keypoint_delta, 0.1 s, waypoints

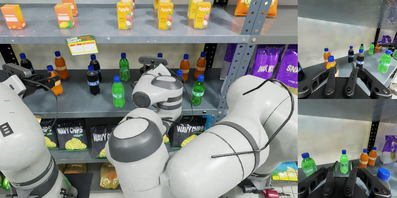R 55 535 885, 22 18 96, 97 0 -22, 50. L -421 537 787, 49 17 86, 87 0 -49, 49. Camera 690, 1 64 77, 100 -2 0

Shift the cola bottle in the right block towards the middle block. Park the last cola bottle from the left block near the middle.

R511499454498501501498500502 L455500506477501523460501508
